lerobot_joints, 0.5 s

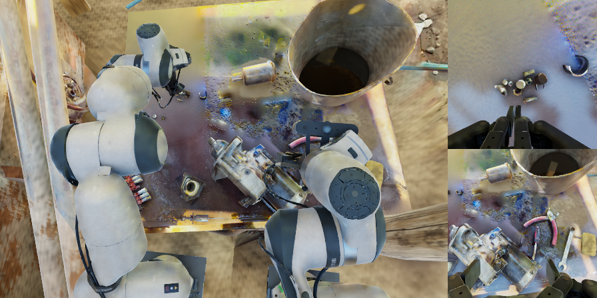R joints 10 -62 5 -163 -1 127 12, 343 -151 388, 44 1 -90, 1 -100 0, 89. L joints 10 41 -3 -96 2 136 28, 667 300 54, -2 -2 -100, -39 -92 2, 6. Camera 94 3 1139, 32 6 -95, 11 -99 -3
{"right_j1.pos": 9.5, "right_j2.pos": -61.7, "right_j3.pos": 4.9, "right_j4.pos": -163.1, "right_j5.pos": -1.2, "right_j6.pos": 126.5, "right_j7.pos": 12.0, "right_grip.pos": 99, "left_j1.pos": 9.8, "left_j2.pos": 41.1, "left_j3.pos": -3.3, "left_j4.pos": -96.3, "left_j5.pos": 2.2, "left_j6.pos": 135.8, "left_j7.pos": 27.9, "left_grip.pos": 7}

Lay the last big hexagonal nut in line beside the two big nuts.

{"right_j1.pos": 9.5, "right_j2.pos": -61.7, "right_j3.pos": 4.9, "right_j4.pos": -163.1, "right_j5.pos": -1.2, "right_j6.pos": 126.5, "right_j7.pos": 12.0, "right_grip.pos": 99, "left_j1.pos": 12.3, "left_j2.pos": 44.3, "left_j3.pos": -5.5, "left_j4.pos": -95.6, "left_j5.pos": 6.3, "left_j6.pos": 139.2, "left_j7.pos": 43.1, "left_grip.pos": 4}
